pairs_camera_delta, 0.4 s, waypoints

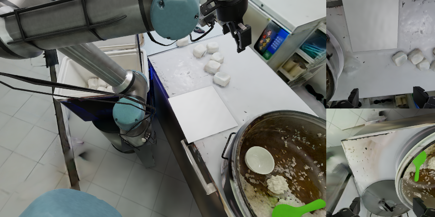R 397 405 148, 47 34 82, -24 -84 48, 88. L 227 -216 510, 42 33 84, -29 -83 47, 88. Camera 1009, 0 -48 -88

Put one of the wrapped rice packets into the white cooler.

L: position x=+86 y=-39 z=+153 rotation rx=-6.1 ry=-18.1 rz=-11.4
